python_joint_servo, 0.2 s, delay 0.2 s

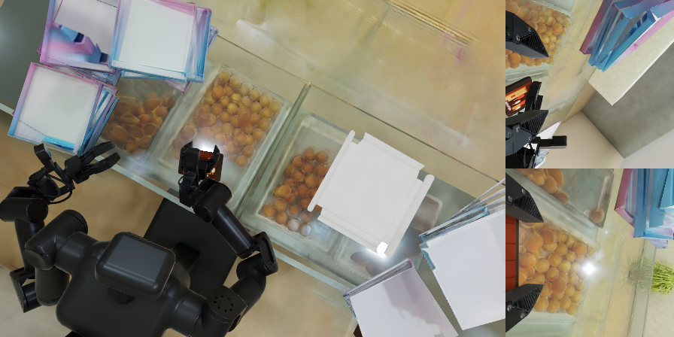R joints -26 -18 59 -113 -69 41 -67, 410 79 7, 68 22 -70, 32 -95 1, 86. L joints 46 0 60 -144 63 57 -47, 251 307 161, 83 -51 -21, -25 -69 67, 74. Camera 363 -149 1325, 4 2 -100, 47 -88 0
right.servo_j([-0.451, -0.313, 1.037, -1.971, -1.212, 0.717, -1.175])
right.gripper.move(0.086)
left.servo_j([0.809, -0.006, 1.039, -2.507, 1.106, 0.997, -0.812])
left.gripper.move(0.074)

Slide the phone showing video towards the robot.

right.servo_j([-0.459, -0.339, 1.072, -1.993, -1.234, 0.685, -1.198])
right.gripper.move(0.085)
left.servo_j([0.929, -0.002, 0.956, -2.489, 1.179, 0.912, -0.781])
left.gripper.move(0.073)
